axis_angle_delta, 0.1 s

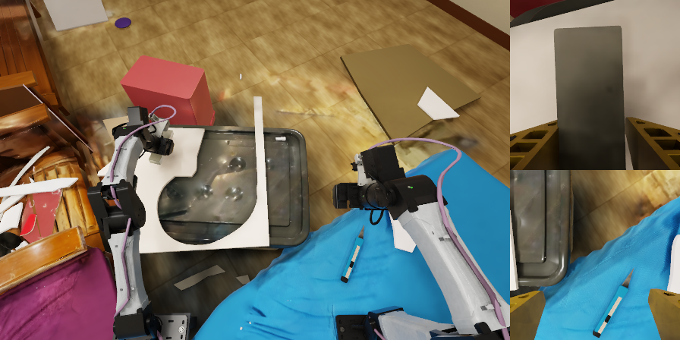R 318 -260 216, 36 -1 -93, 0 -100 1, 84. L 607 375 39, 44 -4 -90, -22 -97 -6, 46. Camera 49 7 878, 47 1 -88, 0 -100 -1

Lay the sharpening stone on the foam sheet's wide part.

right position: 0.0 0.0 0.0; rotation: 0.74 -0.65 -0.15 0.1; gripper: 8.5
left position: -0.3 0.0 -2.7; rotation: -0.68 0.48 -0.55 4.7; gripper: 2.3
